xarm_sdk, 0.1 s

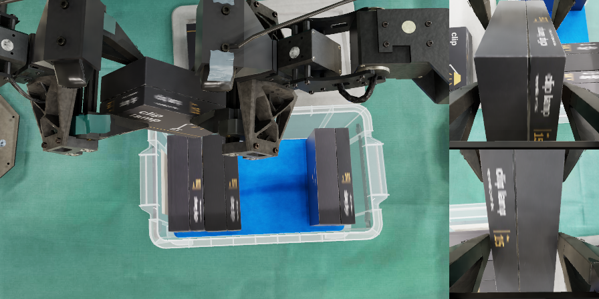R 3 45 292, 0 73 -69, 100 0 0, 52. L 2 109 293, 0 -71 -71, -100 -1 1, 64. Camera -153 9 790, 18 1 -98, 1 -100 -1
right.set_servo_cartesian([2.5, 44.6, 292.4, 179.8, -46.6, 90.1])
right.set_gripper_position(680)
left.set_servo_cartesian([1.9, 108.8, 292.8, 179.0, -44.9, -88.9])
left.set_gripper_position(838)

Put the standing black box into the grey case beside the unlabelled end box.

right.set_servo_cartesian([3.5, 44.4, 293.5, 179.8, -46.8, 90.1])
right.set_gripper_position(141)
left.set_servo_cartesian([2.3, 110.8, 294.2, 179.0, -44.7, -88.9])
left.set_gripper_position(848)
